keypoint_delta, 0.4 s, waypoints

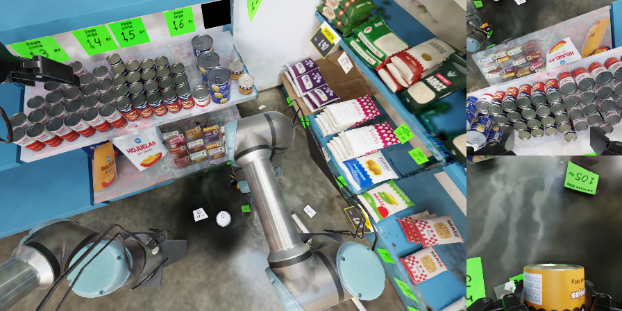R 53 1224 306, 8 99 -14, -88 0 -47, 66. L -369 324 298, 0 88 47, -100 -1 0, 88. Camera 1254, 0 93 38, 100 -1 0

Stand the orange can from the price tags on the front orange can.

R501445500463501482533501519
